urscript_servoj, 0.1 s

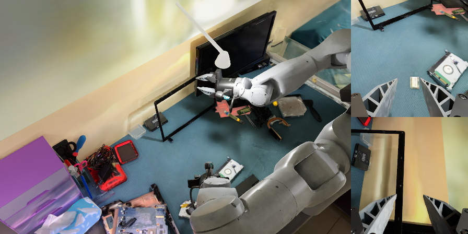R joints -4 -63 -22 -101 20 38 -23, 544 92 249, 83 51 -22, 24 3 97, 43. L joints 80 19 -20 -135 -70 -4 12, 257 267 87, 56 -31 -77, -48 -88 -1, 37. Camera -87 632 1063, 52 -35 -78, -56 -83 0
servoj([-0.0762, -1.0993, -0.3916, -1.7609, 0.3460, 0.6652, -0.4043]) # right
rq_move(114) # right
servoj([1.3912, 0.3251, -0.3543, -2.3526, -1.2148, -0.0774, 0.2088]) # left
rq_move(136) # left

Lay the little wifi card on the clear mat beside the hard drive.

servoj([-0.0722, -1.0977, -0.3898, -1.7622, 0.3474, 0.6678, -0.4031]) # right
rq_move(112) # right
servoj([1.3903, 0.3277, -0.3563, -2.3561, -1.2156, -0.0800, 0.2093]) # left
rq_move(134) # left
